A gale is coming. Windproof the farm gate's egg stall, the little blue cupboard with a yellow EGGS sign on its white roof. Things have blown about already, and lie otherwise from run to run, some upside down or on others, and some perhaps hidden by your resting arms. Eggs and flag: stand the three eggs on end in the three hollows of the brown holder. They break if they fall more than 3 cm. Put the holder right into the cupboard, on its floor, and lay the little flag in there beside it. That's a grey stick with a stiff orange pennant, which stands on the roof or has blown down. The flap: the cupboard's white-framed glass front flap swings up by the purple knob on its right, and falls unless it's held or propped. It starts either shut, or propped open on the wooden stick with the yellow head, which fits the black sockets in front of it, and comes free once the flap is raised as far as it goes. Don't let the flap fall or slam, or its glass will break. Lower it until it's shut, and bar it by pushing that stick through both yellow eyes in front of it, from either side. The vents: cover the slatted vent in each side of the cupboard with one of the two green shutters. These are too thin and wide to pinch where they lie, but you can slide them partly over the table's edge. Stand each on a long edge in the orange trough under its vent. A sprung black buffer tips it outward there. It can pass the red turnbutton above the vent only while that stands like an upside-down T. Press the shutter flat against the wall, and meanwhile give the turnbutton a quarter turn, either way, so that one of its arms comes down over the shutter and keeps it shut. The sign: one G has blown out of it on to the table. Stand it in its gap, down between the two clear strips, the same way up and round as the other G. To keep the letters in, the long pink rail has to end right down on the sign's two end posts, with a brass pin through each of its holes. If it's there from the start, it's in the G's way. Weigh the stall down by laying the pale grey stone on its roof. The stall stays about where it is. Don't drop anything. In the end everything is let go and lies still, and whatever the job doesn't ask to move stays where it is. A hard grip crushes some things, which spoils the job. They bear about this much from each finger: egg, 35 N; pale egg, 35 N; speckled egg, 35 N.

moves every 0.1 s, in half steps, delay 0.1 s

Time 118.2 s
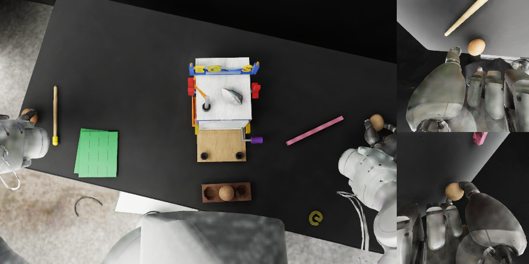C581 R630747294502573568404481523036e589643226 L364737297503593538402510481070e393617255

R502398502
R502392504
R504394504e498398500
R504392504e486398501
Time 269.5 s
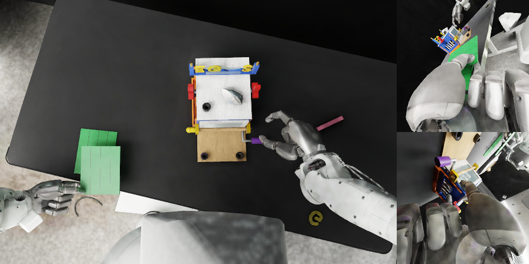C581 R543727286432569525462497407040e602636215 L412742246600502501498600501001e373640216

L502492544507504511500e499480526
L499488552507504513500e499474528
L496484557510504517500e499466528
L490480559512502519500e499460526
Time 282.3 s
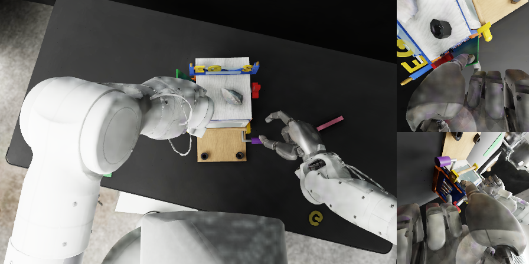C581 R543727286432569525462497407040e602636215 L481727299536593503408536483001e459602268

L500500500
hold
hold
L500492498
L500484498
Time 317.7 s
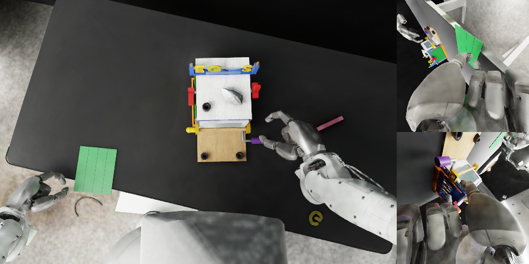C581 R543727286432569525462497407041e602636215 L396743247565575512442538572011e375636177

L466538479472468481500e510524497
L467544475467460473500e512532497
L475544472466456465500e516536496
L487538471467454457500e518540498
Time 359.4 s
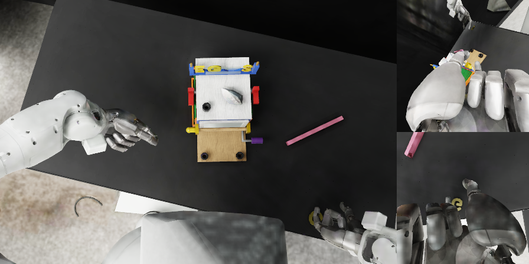C581 R590741231505567574595474516055e613633159 L465716276582518446489598516026e383634242

R506512465480528522500e499498492
R505508471482526520500e499498494
R504504478486520516500e499498494
R500502484491514511500e499498494
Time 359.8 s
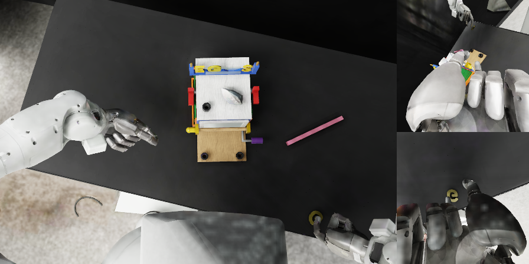C581 R591744224508578562600491498055e613633157 L465716276582518446489598516026e383634242

R501502492495508507500e500500496
R502502496e500500498
hold
hold
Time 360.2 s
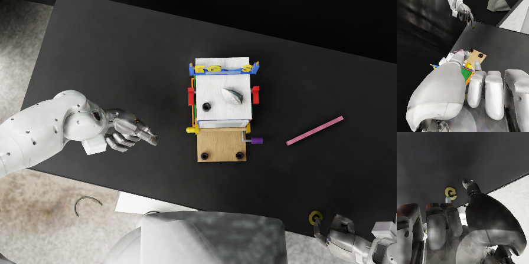C581 R592744222508581558600495493055e612633157 L465716276582518446489598516026e383634242

hold
hold
R496502500500500500460
R494502501500500498460
R494504501500500498481
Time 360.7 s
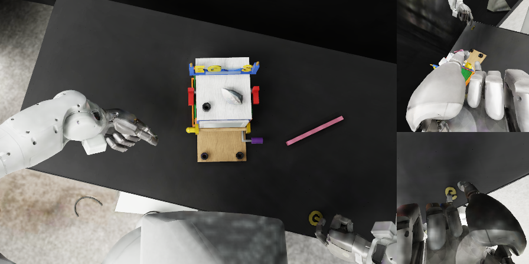C581 R591744222508581558600495494022e612633157 L465716276582518446489598516026e383634242

R496504500
R496504500
R494504503
R494504503
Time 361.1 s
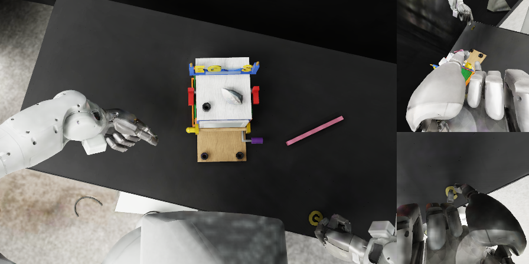C581 R590745222508581558600495494010e612633157 L465716276582518446489598516026e383634242

R494504501
R496504500
R496504500
R494504501
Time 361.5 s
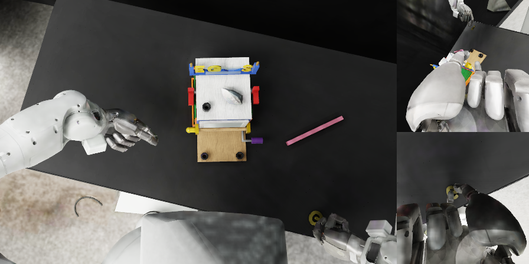C581 R589745223508581558600495494010e613634158 L465716276582518446489598516026e383634242

R494504501
R494504501
R494504503
R496504500
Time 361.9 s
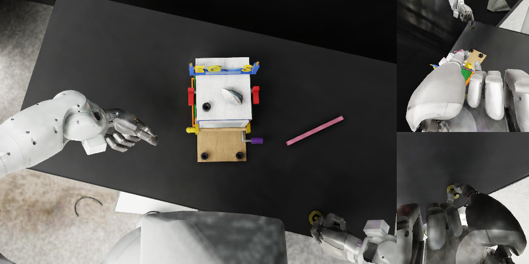C581 R588746223508581558600495494010e613634159 L465716276582518446489598516026e383634242

R498504500
R496504500
R494504501
R494504501
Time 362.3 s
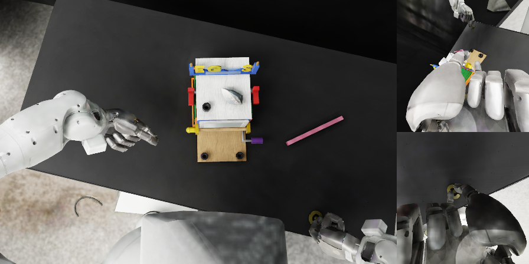C581 R587747223508581558600495494010e613635160 L465716276582518446489598516026e383634242

R494504503500502500500
R494504503
R494504501
R496504500
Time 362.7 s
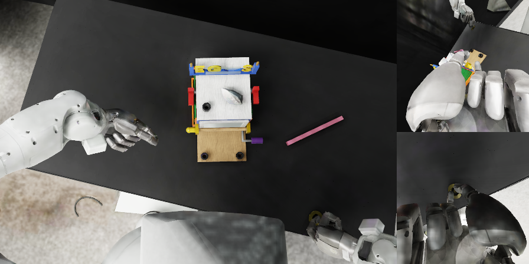C581 R585748224508581558600495493010e613635161 L465716276582518446489598516026e383634242

R496504500
R494504501
R494504501
R494504501
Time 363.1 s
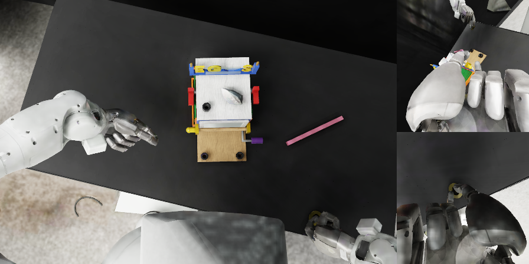C581 R584749224508581558600495493010e613636162 L465716276582518446489598516026e383634242

R494504501
R494504501
R498504500
R500504500
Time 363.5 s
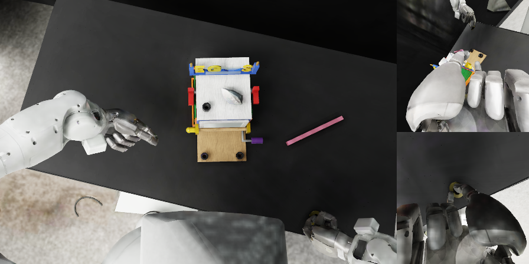C581 R583749224508581558600495493010e613636162 L465716276582518446489598516026e383634242

R500504500
R500504500
R500504500
R500504500
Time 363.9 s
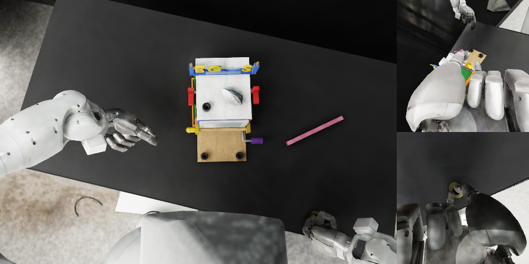C581 R583750224508581558600495493010e613637163 L465716276582518446489598516026e383634242

R500506500
R500506500
R500504500
R500504500
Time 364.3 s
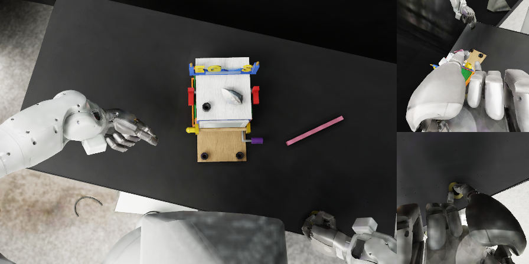C581 R583751224508581558600495493010e613637164 L465716276582518446489598516026e383634242

R500504500
R502504500
R502506500
R500500500
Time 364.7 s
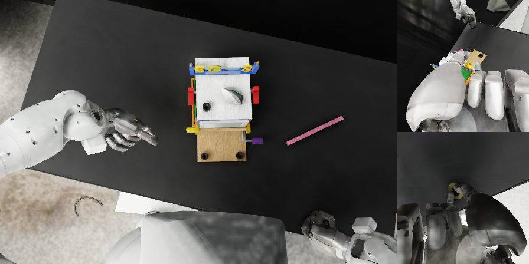C581 R583752224508581558600495493010e613638164 L465716276582518446489598516026e383634242

R500500500
hold
hold
R498502500500506500500
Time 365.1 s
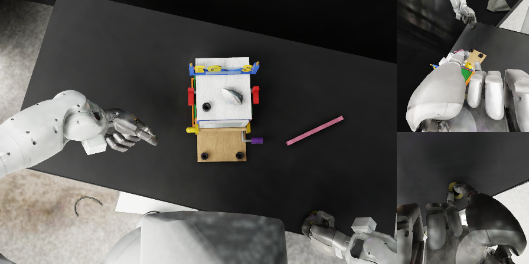C581 R583752224508581558600495493010e613638164 L465716276582518446489598516026e383634242

R496504500500510500500
R492504499500512500500
R490504497500514500500
R492504497498510500500
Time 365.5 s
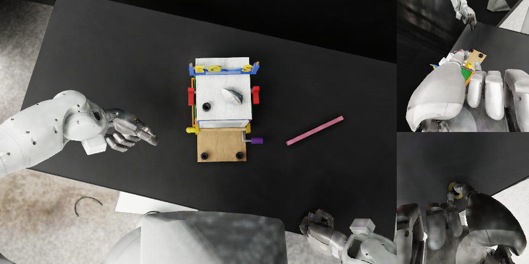C581 R582752225513580558599495485009e613638164 L465716276582518446489598516026e383634242

R496502496
R489504495500514500500
R481504496500526500500
R477504494504524498500
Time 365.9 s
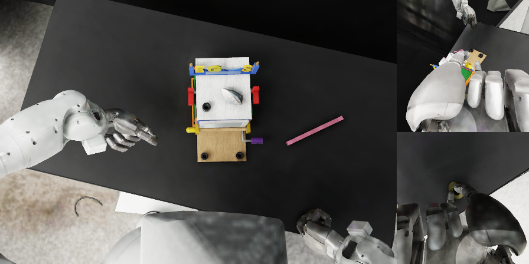C581 R580752225519580557597496474009e613638164 L465716276582518446489598516026e383634242

R485506491500512498500
R493504493492506503500
R489506491496514500500e489520467
R489506489492516501500e483526453
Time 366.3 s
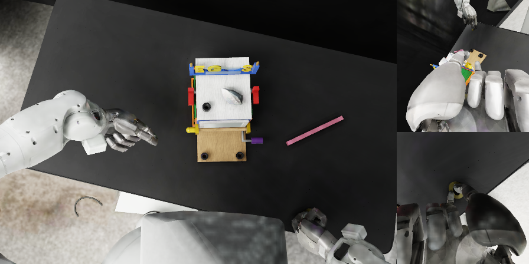C581 R577752226524579557594496466009e612640162 L465716276582518446489598516026e383634242

R485506487490526503500e463548415
R484506484490536501500e447562391
R493504475490548499500e436562382
R509504467490556497500e430556381
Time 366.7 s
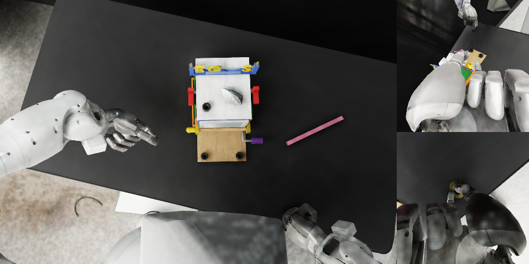C581 R570752229525580555591499459009e608647155 L465716276582518446489598516026e383634242

R512504463491558495500e427548391
R501506470494548497500e434542420
R483506488496532500500
R478504496498528500500
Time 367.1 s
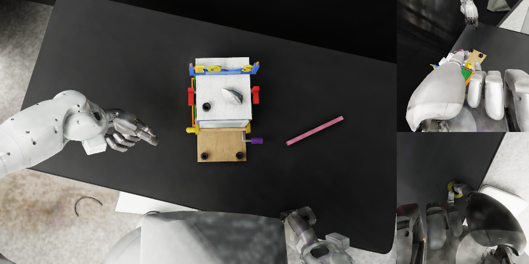C581 R570752225544580541572496431009e595658138 L465716276582518446489598516026e383634242

R478504496498528500500e434544461
R475504494498530502500e421546458
R475504492496532502500
R475504494496528502500
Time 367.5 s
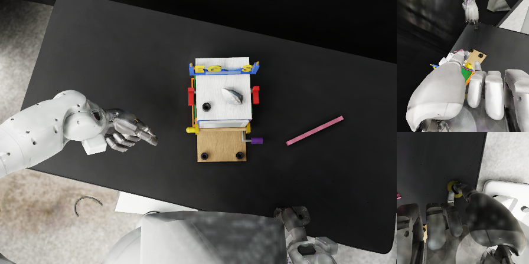C581 R566752225552580530554496416009e582666131 L465716276582518446489598516026e383634242

R476504496498528502500e421536478
R476502496498530502500e409536477
R483498496498518502500
R494492497
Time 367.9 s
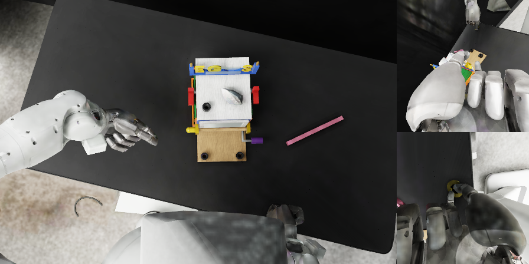C581 R561752225556581518537496407009e569672128 L465716276582518446489598516026e383634242

R529470493
R561450488e497468470
R537470490e484484478
R506496495
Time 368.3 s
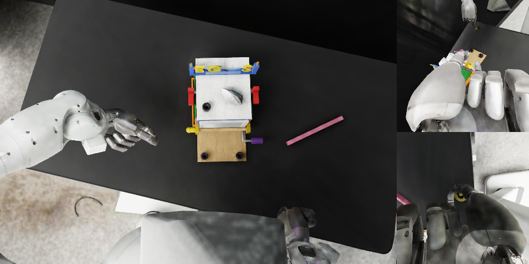C581 R568745224556581517536495407009e568669124 L465716276582518446489598516026e383634242

hold
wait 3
R502500502500496500500e506498501
R503502506502486498500e519494504
R505502510504476498500e533488507
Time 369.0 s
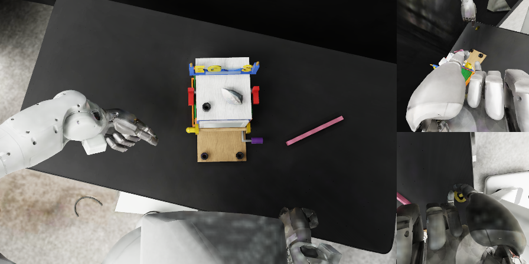C581 R568745224556581519538495408009e569668124 L465716276582518446489598516026e383634242

R505502514506466495500e545482511
R506504516506456495500e558478516
R505502514504448498500e565472522
R503500510504446498500e567466527
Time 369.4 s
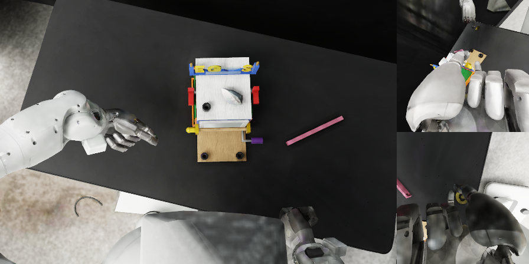C581 R569746227549578538563498422009e579664127 L465716276582518446489598516026e383634242

R502500504502444498500e568464533
R502500498500442500500e566462537
R501498494496446500500e560462540
R503494490494450501500e552462539
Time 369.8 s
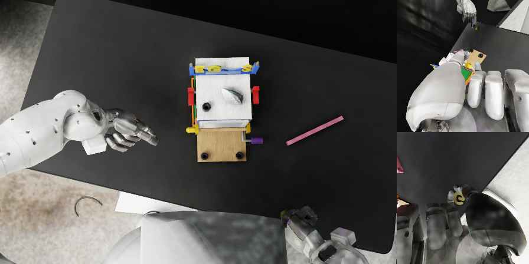C581 R569746227532578554587498451009e591658133 L465716276582518446489598516026e383634242

R505492487496454502500e544466538
R505494487496462502500e535470533
R505494489494472501500e525478526
R503496494496484500500e514488517
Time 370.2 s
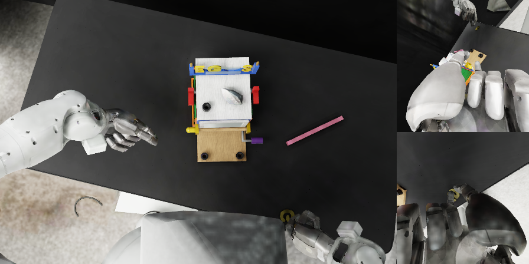C581 R570744225511580559599498485009e601650141 L465716276582518446489598516026e383634242

Re507494507
hold
hold
hold
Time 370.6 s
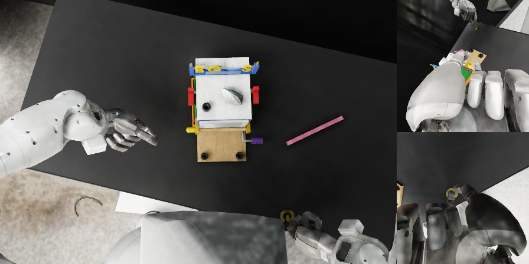C581 R570744224508581558599498489009e603649143 L465716276582518446489598516026e383634242

hold
R498500500500502500500
R496502500500506500500
R494504501500506500500
R494504503500506500500
R494504503500508500500
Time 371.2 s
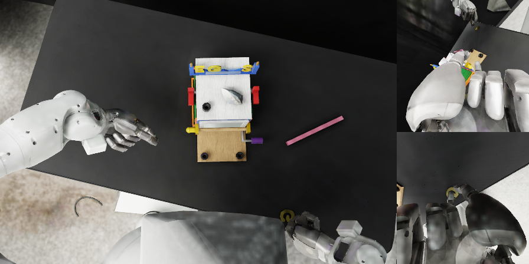C581 R569745224510581558599498486009e602650142 L465716276582518446489598516026e383634242

R494504503500508500500
R494504503500506500500
R494502503500506500500
R496502502500508500500
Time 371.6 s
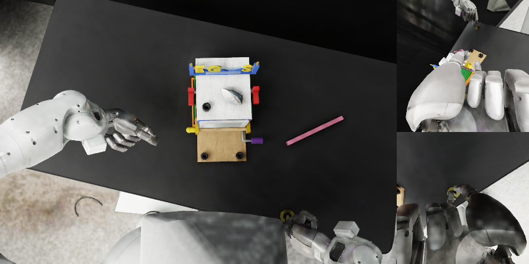C581 R568746225512581557598498482009e601651141 L465716276582518446489598516026e383634242

R496502500e484514486
R496502500500504500500e482516486
R494502503502506500500
R494504503502506500500
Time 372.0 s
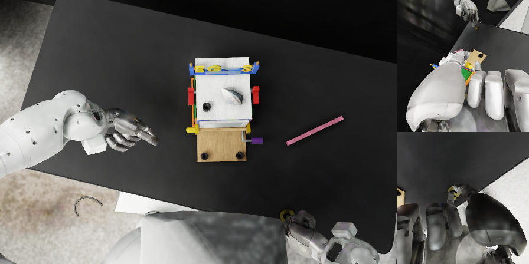C581 R567746225515581557598498478009e598654139 L465716276582518446489598516026e383634242

R494504503500506500500
R496502502500508500500
R496502502500508500500
R494504501500508500500
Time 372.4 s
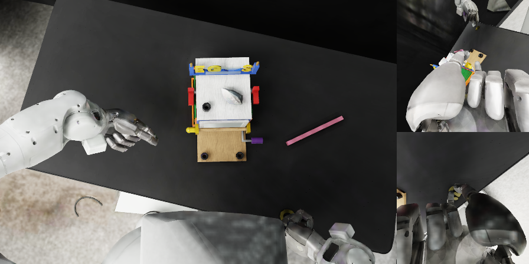C581 R566747225517581556596498473009e597655138 L465716276582518446489598516026e383634242

R494504503500506500500
R494504503500506500500
Re485512489
R496502500500504500500e485512489
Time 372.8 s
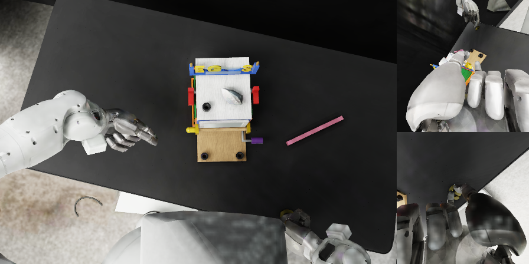C581 R565748225520581555595498469009e595657137 L465716276582518446489598516026e383634242

R494502503500506500500
R496502502500508500500
R496502502500508500500
R494504503500506500500
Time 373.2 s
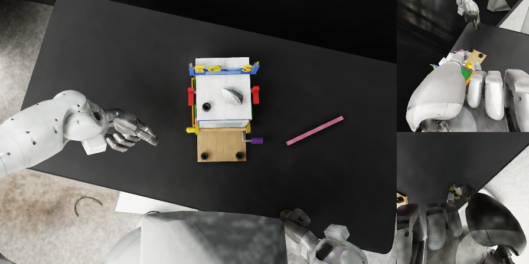C581 R564749225522581554594498465009e592659135 L465716276582518446489598516026e383634242

R494504503500506500500
R496504500500508500500
R496504500500506500500
R494502503500506500500
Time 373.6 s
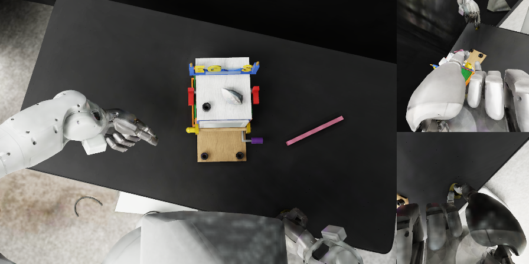C581 R563750225524581553592498461009e590661134 L465716276582518446489598516026e383634242

R496502502
hold
R500502502e489508495
R500504502e487508495
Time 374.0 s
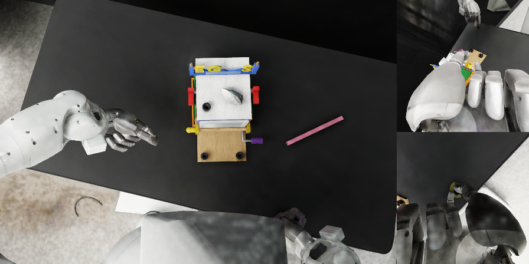C581 R562750225525581553591498459009e589662134 L465716276582518446489598516026e383634242

R500504500
R500504500
R500504502
R500504502
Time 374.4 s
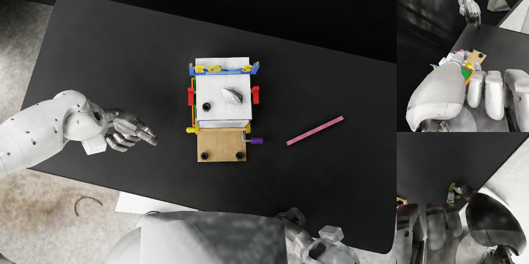C581 R562751225526581553591498459009e588663133 L465716276582518446489598516026e383634242

hold
R500502500
R500504500
R498504502
